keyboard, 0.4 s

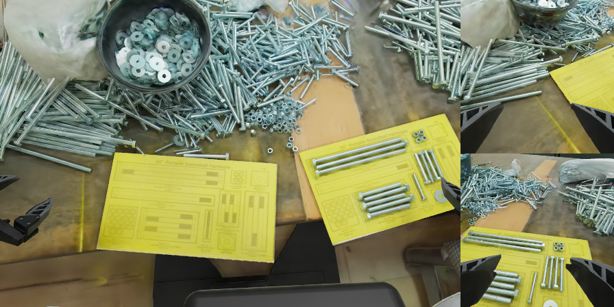R 441 649 179, -32 57 75, 92 1 39, 79. L -377 660 153, 35 67 66, 87 4 -50, 79. Camera 804, 0 94 33, 100 0 0

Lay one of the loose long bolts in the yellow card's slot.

L> a23 f9 w42 k7 e23 j16 x55
